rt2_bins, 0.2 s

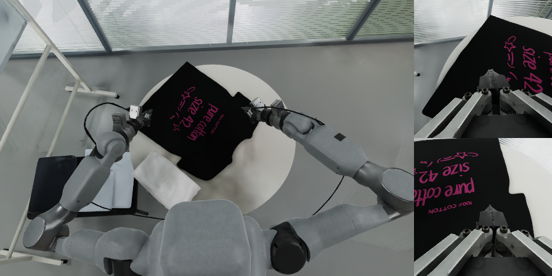R 562 -183 114, 57 51 -64, 66 -75 -1, 0. L 568 224 125, 71 -31 -63, -28 -95 16, 0. Camera 49 -16 1133, 35 0 -94, -5 -100 -2

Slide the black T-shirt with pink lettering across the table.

0 140 150 113 107 144 147 255 125 111 111 130 149 141 255
